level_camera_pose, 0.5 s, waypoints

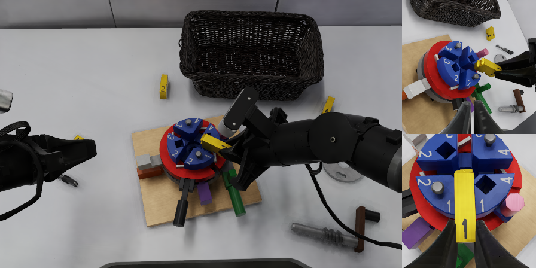R 52 555 287, -55 77 32, 50 0 87, 14. L -152 457 238, 72 49 49, 67 -66 -34, 0. Camera 698, 1 87 50, 100 -1 0
R513639322445577532550500587014 L462614310572549549567434466000

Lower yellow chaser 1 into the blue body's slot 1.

R512641321445577532550500586000
